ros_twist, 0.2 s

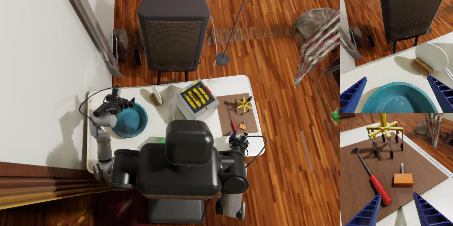R 259 -428 64, 85 -31 -43, -35 -94 -1, 55. L 433 314 262, 77 -23 -60, -26 -96 4, 103. Camera -45 28 1403, 31 1 -95, 2 -100 -1

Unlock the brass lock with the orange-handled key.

right_twist: {linear: {x: 0.014, y: -0.026, z: -0.022}, angular: {x: -0.04, y: -0.01, z: -0.04}}
right_gripper: {position: 0.055}
left_twist: {linear: {x: 0.000, y: 0.000, z: 0.000}, angular: {x: 0.00, y: 0.00, z: 0.00}}
left_gripper: {position: 0.103}
